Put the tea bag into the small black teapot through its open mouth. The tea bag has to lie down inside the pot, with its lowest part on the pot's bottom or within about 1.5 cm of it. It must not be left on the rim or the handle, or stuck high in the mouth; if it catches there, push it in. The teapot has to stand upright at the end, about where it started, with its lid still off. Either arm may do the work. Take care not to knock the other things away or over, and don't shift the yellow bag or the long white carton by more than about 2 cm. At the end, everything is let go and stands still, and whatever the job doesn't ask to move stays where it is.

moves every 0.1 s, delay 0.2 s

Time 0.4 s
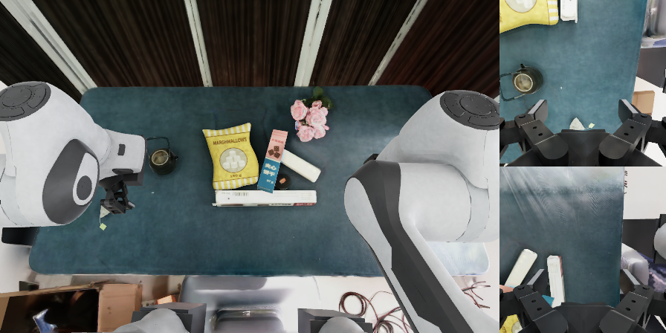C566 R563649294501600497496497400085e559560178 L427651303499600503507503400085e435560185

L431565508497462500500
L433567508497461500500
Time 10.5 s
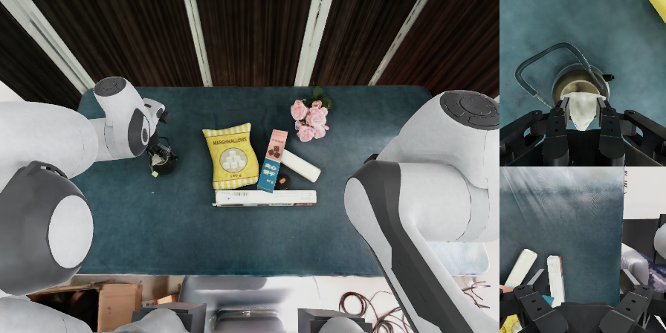C566 R563649294501600497496497400085e559560178 L422701350500600499591500459035e432564260

L499497504
L499490505
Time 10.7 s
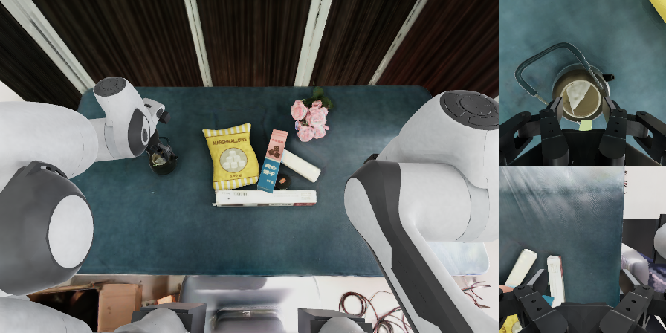C566 R563649294501600497496497400085e559560178 L422701350500600499591500459051e432564260

L500472505501500500518
L500456504501500500518
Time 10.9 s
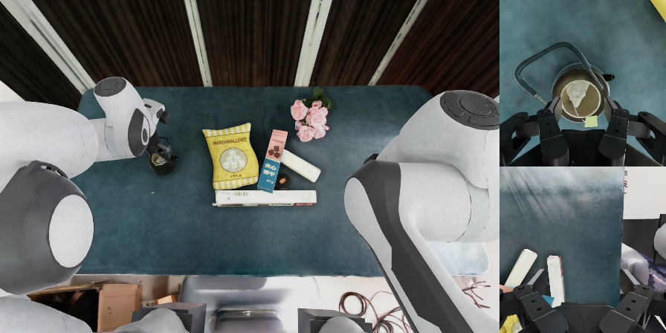C566 R563649294501600497496497400085e559560178 L422701350500600499591500459052e432564260

L500443501500500500529
L500437499500500500519
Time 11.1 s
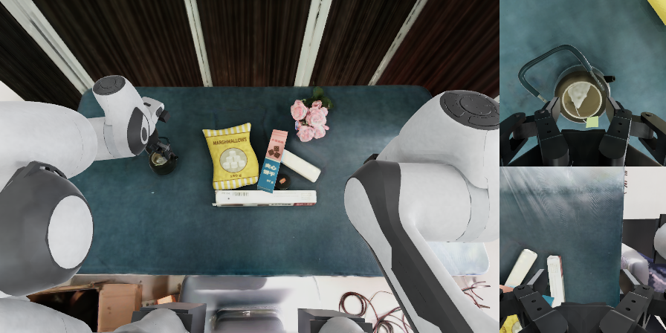C566 R563649294501600497496497400085e559560178 L422699351500600500591500459061e432563259

L501446497499500500510
L501457496
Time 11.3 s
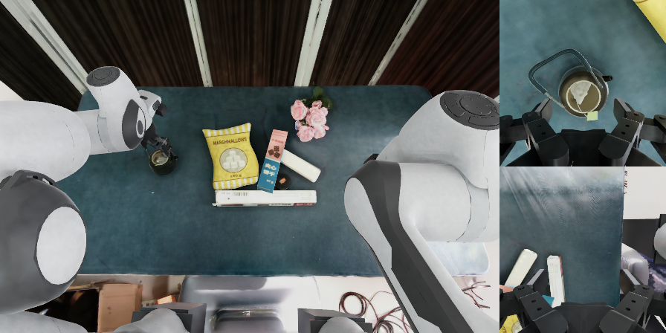C566 R563649294501600497496497400085e559560178 L422691352500600501591500459079e432561255

L501475496
L501487496
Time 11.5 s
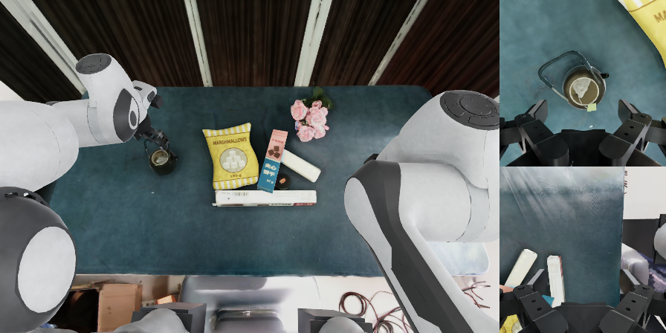C566 R563649294501600497496497400085e559560178 L422683352500600501591500459085e432559250

L501494497
L501497497
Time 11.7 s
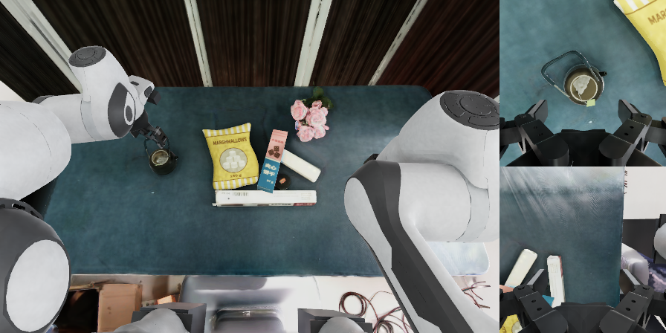C566 R563649294501600497496497400085e559560178 L422680352500600501591500459085e432558248

L501496498
L501496498
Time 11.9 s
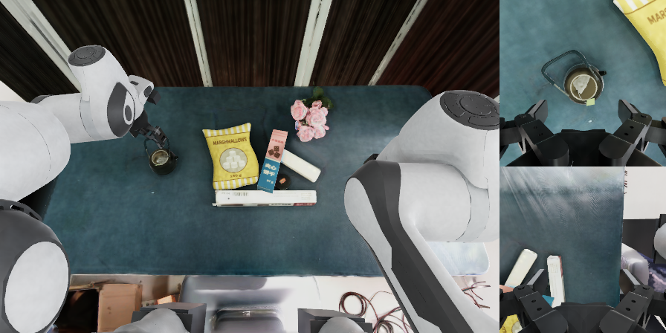C566 R563649294501600497496497400085e559560178 L422679351500600501591500459085e432558248

L501496499
L501496500
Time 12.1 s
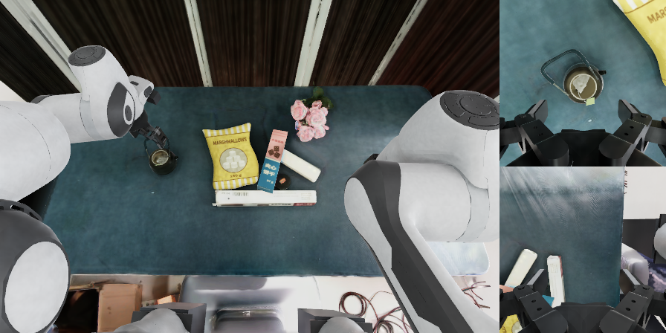C566 R563649294501600497496497400085e559560178 L422679351500600501591500459085e432558248

L501497500
L500498500
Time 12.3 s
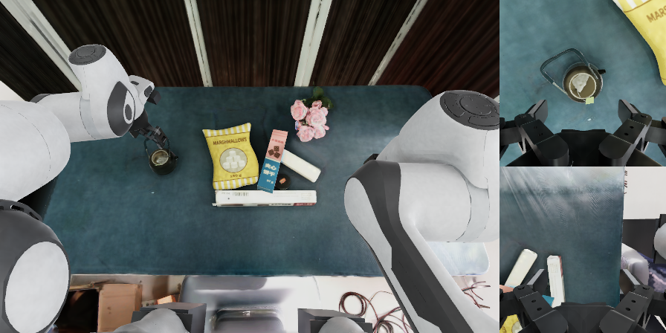C566 R563649294501600497496497400085e559560178 L422679351500600500591500459085e432558248

hold
hold
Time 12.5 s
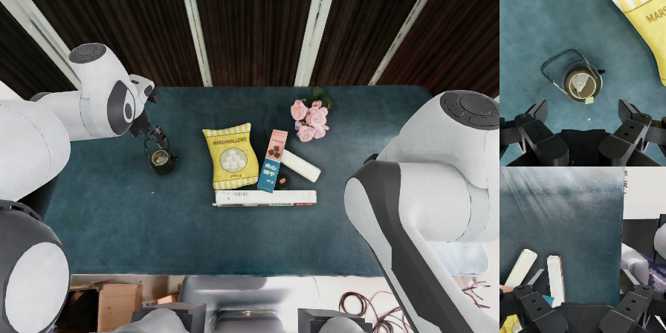C566 R563649294501600497496497400085e559560178 L422679351500600500591500459085e432558248

hold
hold
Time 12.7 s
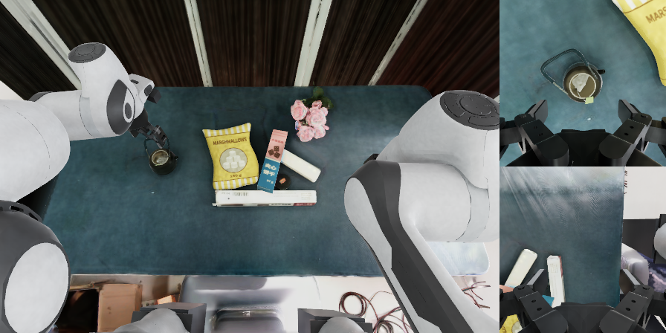C566 R563649294501600497496497400085e559560178 L422678351500600500591500459085e432558248

hold
hold
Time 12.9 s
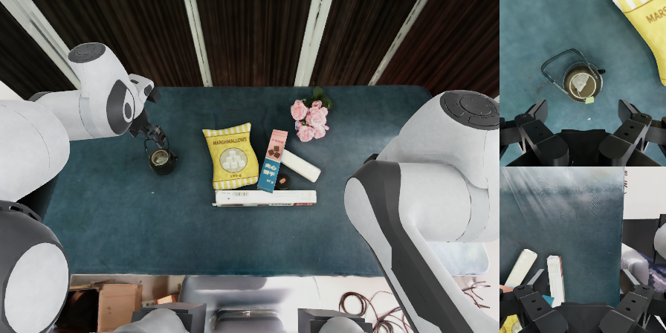C566 R563649294501600497496497400085e559560178 L422678351500600500591500459085e432558248

hold
hold
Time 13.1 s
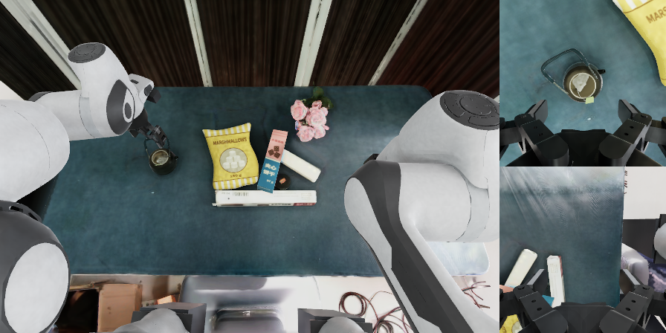C566 R563649294501600497496497400085e559560178 L422678351500600500591500459085e432558248

hold
hold
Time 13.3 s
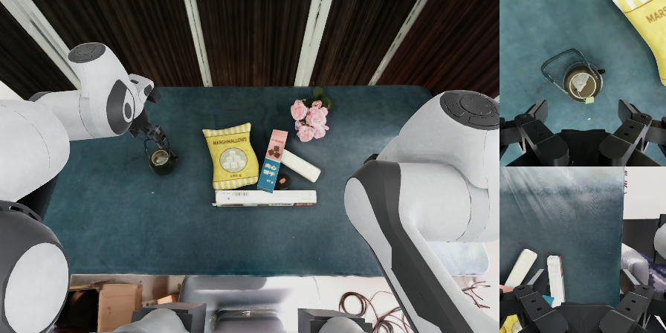C566 R563649294501600497496497400085e559560178 L422678351500600500591500459085e432558248

hold
hold
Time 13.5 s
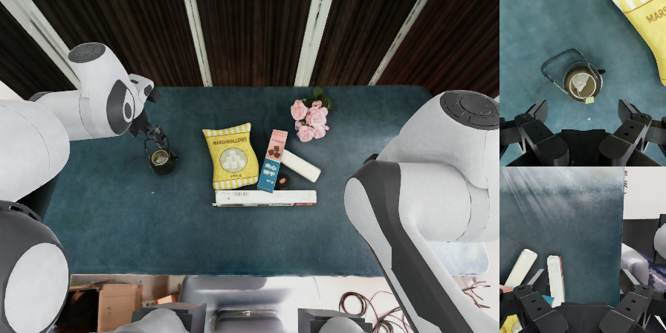C566 R563649294501600497496497400085e559560178 L422678351500600500591500459085e432558248

hold
hold
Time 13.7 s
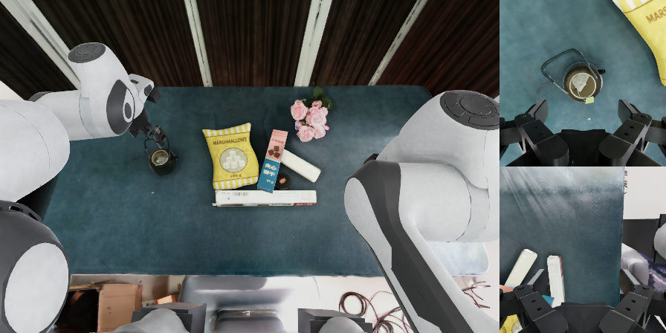C566 R563649294501600497496497400085e559560178 L422678351500600500591500459085e432558248

done
